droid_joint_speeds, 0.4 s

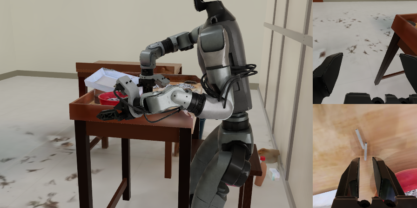R joints -71 -54 66 14 -29 -42 68, 268 -147 25, -1 0 -100, 23 97 0, 17. L joints -3 7 31 -31 -1 37 -44, 287 214 84, 92 -24 -30, -24 -97 4, 82. Camera -68 1071 367, 23 -93 -27, -97 -24 1

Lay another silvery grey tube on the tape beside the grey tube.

[0.06, 0.06, 0.03, 0.07, -0.12, 0.00, -0.11, 0.81, 0.00, 0.00, 0.00, 0.00, 0.00, 0.00, 0.00, 0.00]
